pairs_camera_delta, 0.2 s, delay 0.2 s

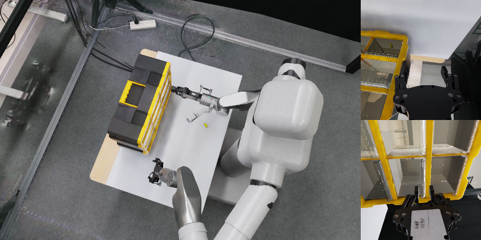R -28 -147 1342, -95 -31 2, 7 -26 -96, 23. L -122 225 1254, -44 1 90, -26 96 -14, 69. Camera 1438, 0 -28 -96

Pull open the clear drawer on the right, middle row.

R: position x=-27 y=-10 z=+3 rotation rx=+0.0 ry=-0.4 rz=+0.7 grip=+1 | L: position x=+0 y=+0 z=+0 rotation rx=+0.0 ry=-0.1 rz=+0.0 grip=+1
